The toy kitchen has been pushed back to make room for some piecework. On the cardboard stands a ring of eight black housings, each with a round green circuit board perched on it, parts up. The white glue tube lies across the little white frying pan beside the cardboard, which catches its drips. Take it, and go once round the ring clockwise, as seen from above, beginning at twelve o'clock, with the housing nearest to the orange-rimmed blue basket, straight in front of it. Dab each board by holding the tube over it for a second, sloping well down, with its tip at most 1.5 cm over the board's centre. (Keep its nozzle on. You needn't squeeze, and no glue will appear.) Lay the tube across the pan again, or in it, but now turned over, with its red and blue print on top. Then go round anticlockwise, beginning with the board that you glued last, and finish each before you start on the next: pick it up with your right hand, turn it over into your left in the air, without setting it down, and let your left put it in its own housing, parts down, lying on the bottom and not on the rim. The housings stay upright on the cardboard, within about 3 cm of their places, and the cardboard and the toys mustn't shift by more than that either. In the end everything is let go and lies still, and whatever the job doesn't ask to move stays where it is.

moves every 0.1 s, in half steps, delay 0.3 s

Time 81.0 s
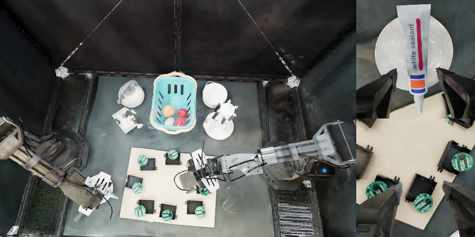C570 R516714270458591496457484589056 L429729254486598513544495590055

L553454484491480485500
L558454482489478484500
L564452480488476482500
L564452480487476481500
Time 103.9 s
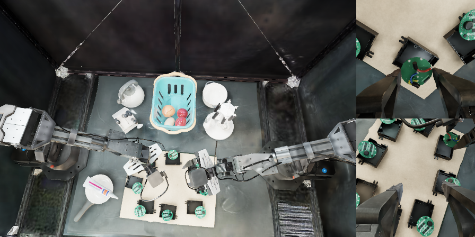C570 R510703267430571490469482593054 L471727282502600496419500441042

L489526500
L489520500
L487520501
L488520501
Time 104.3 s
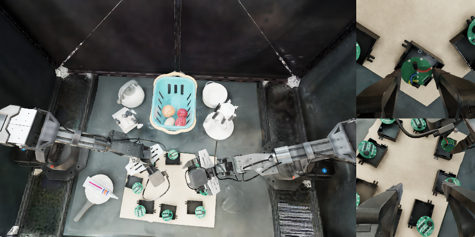C570 R510703267430571490469483593054 L472731282504600496420501440042

L488520501
L489516500
L487510499
L487508499
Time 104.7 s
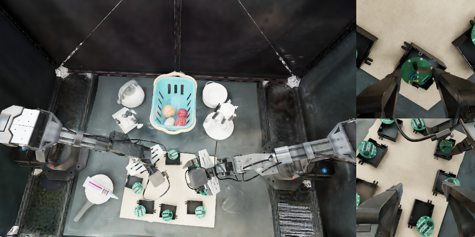C570 R510703267430571490469483593054 L472733282504600496420501440042

L487508501
L487508499
L487506499
L492504499
L496502500
